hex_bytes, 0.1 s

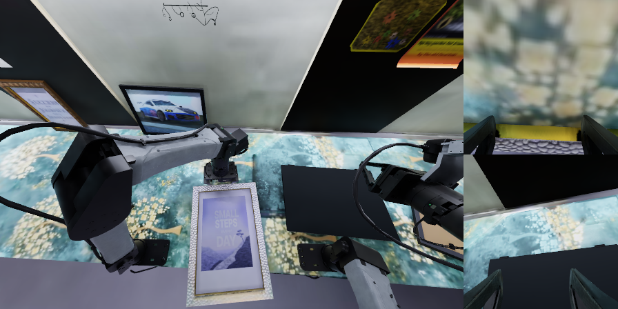R 350 317 134, 4 59 80, 98 13 -15, 59. L -45 537 173, -4 99 -15, 100 5 8, 74. Camera 553, -1 88 48, 100 1 0

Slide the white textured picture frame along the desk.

8008008008008008006408008008008008008003F3
